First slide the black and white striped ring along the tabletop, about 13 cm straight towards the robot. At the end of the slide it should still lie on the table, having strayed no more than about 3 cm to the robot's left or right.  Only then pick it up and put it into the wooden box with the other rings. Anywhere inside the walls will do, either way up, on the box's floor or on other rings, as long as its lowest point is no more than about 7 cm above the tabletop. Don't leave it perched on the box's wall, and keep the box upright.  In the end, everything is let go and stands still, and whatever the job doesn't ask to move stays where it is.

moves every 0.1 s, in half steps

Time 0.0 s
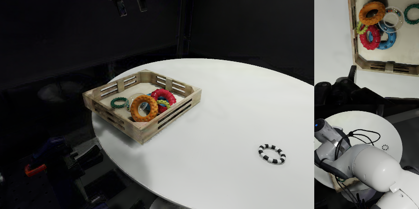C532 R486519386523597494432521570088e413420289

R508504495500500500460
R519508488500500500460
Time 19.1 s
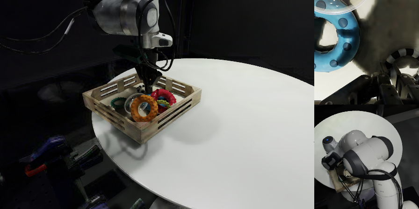C532 R493589413500600500432500574011e456447330

R496496494
R496496494
R496496494
R496496494
R498496495
R497496497
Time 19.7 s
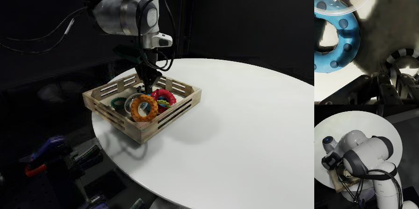C532 R493589413500600500432500574011e456447330

R497496497
R497496497
R499496497
R499496497
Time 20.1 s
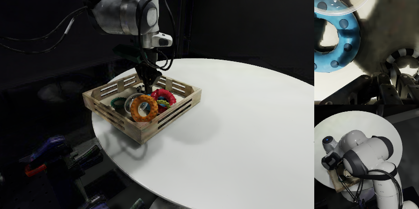C532 R493589413500600500432501574011e456447330

R497498497
hold
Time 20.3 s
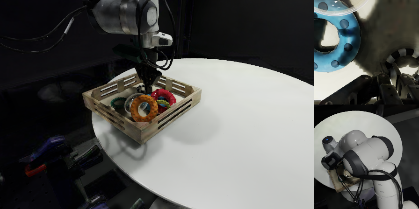C532 R493588412500600499432501574011e456447330

hold
R498500499502500501525
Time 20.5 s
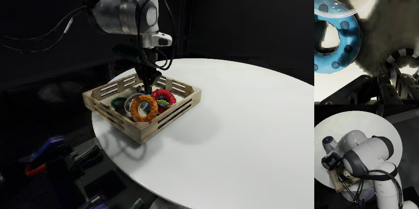C532 R493588412500600499432501574011e456447330

R499498502502500501525
R501490503502500501525
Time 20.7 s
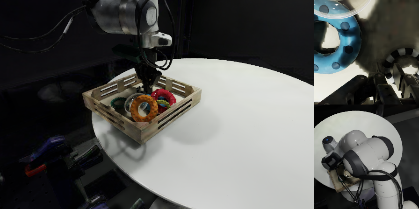C532 R493588412500600499432501574024e456447330

R501480503502500501516
R499450502502500501508
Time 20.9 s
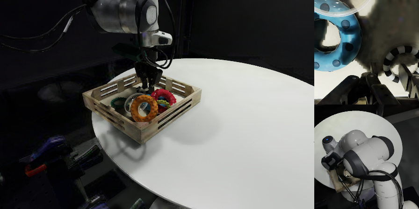C532 R493587412501600500432501573036e455446329

R498424499
R496388499
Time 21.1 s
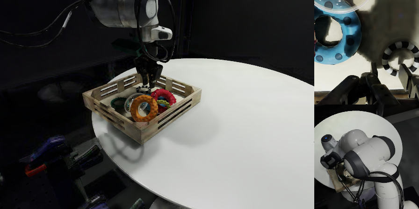C532 R493582413502600500432501573036e453443328

R495362496
R494362493
